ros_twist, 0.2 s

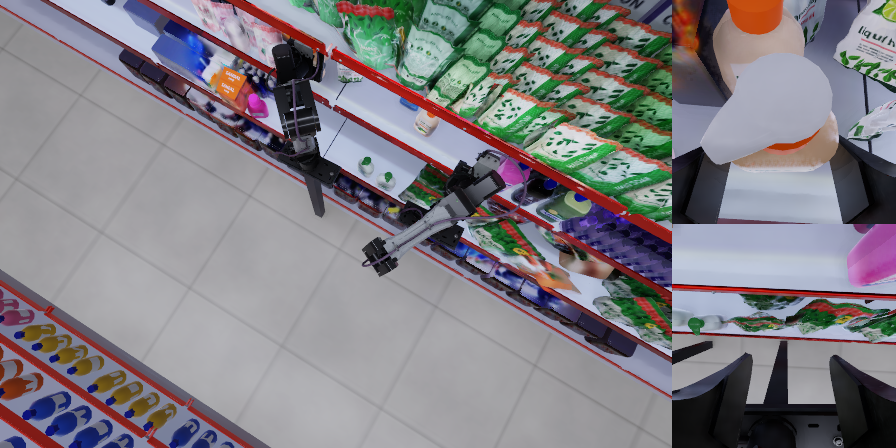R 129 -253 441, 70 -2 -71, -2 -100 1, 64. L 311 375 398, 93 -1 -37, 1 -100 4, 77. Camera -335 -48 1588, 15 8 -99, 46 -89 0

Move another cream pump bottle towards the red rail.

right_twist: {linear: {x: 0.000, y: 0.000, z: 0.000}, angular: {x: 0.00, y: 0.00, z: 0.00}}
right_gripper: {position: 0.065}
left_twist: {linear: {x: -0.092, y: -0.125, z: 0.027}, angular: {x: 0.06, y: 0.04, z: 0.31}}
left_gripper: {position: 0.063}
